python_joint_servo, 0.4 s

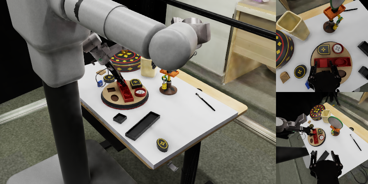R joints 68 83 -87 -115 65 38 35, 334 -199 231, 11 62 -78, 79 -53 -31, 61. L joints -9 32 62 -115 -69 41 59, 313 53 60, 49 -20 -85, -39 -92 0, 54. Camera -359 -932 783, 51 66 -55, 79 -61 0
right.servo_j([1.185, 1.453, -1.519, -2.010, 1.141, 0.666, 0.610])
right.gripper.move(0.061)
left.servo_j([-0.154, 0.567, 1.078, -2.007, -1.201, 0.712, 1.026])
left.gripper.move(0.054)

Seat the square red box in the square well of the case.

left.servo_j([-0.142, 0.559, 1.080, -1.975, -1.162, 0.697, 0.990])
